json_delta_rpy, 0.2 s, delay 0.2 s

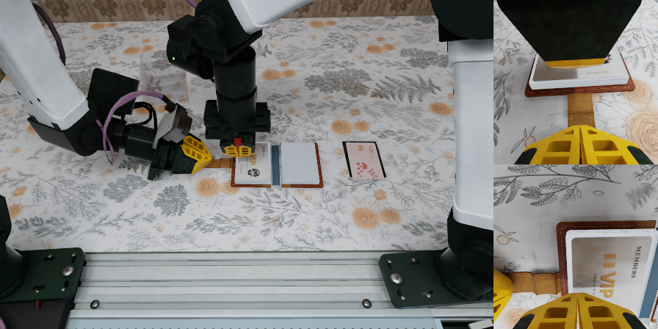R 214 -10 34, 1 0 -100, -3 -100 0, 0. L 216 54 13, -3 -93 -37, -100 5 -4, 0. Camera -161 -33 457, 63 2 -77, 0 -100 -2

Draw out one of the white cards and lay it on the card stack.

{"right": {"position": {"x": -0.4, "y": -0.8, "z": -0.8}}, "left": {"position": {"x": -0.6, "y": 0.8, "z": 0.0}}}
